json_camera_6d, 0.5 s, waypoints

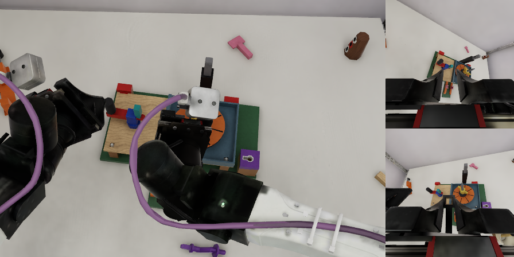R -31 -7 692, -6 -72 69, 97 12 21, 28. L -183 -44 707, 11 -66 74, 87 -30 -39, 36. Camera 863, 4 -44 -90
{"right": {"position": [-0.031, -0.007, 0.692], "rotation": [0.234, -0.679, -0.696, 0.970, 0.120, 0.209], "gripper": 0.028}, "left": {"position": [-0.183, -0.044, 0.707], "rotation": [-0.484, -0.688, -0.541, 0.869, -0.302, -0.393], "gripper": 0.036}}

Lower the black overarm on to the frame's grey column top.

{"right": {"position": [0.002, -0.081, 0.691], "rotation": [0.181, -0.740, -0.648, 0.983, 0.160, 0.093], "gripper": 0.000}, "left": {"position": [-0.130, -0.056, 0.708], "rotation": [-0.381, -0.726, -0.573, 0.847, -0.026, -0.531], "gripper": 0.036}}
